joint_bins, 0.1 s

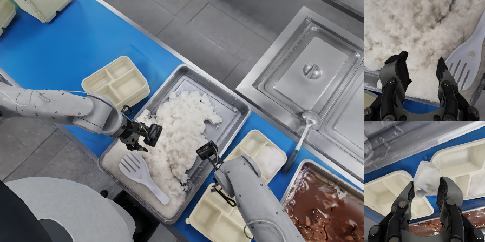R joints 22 -49 -40 -105 -9 -7 56, 391 -194 106, 9 1 -100, 95 -30 8, 38. L joints 55 -34 -37 -128 37 -13 -59, 294 91 143, 17 -50 -85, -95 -32 -1, 43. Camera 263 -96 902, 22 18 -96, 63 -77 0

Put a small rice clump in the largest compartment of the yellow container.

135 147 118 113 112 118 127 75 128 128 128 128 128 128 128 94
